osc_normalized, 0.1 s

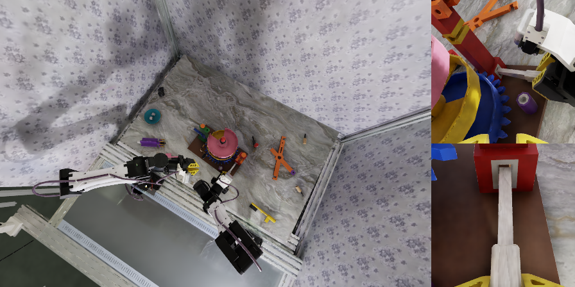R 231 -82 24, 87 -12 -48, -14 -99 -1, 13. L 178 62 183, 44 -80 -40, -87 -26 -43, 13. Camera 168 -44 942, 20 11 -97, 50 -87 0

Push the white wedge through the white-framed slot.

[-0.002, -0.020, 0.001, 0.000, -0.001, 0.024, 1.00, 0.000, 0.000, 0.000, 0.000, 0.000, 0.000, 0.74]
